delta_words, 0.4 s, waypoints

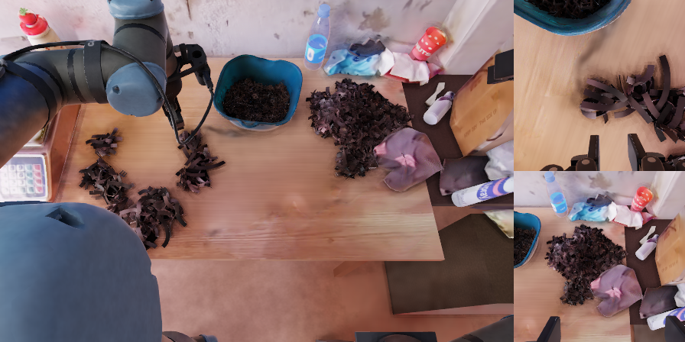R 338 320 287, -1 86 51, 100 0 1, 88. L -182 628 429, 0 100 0, 39 0 -92, 27. Camera 753, 0 90 43, 100 0 0

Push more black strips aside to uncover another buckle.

L left 97 down 68 near 76 cw 22 open 1
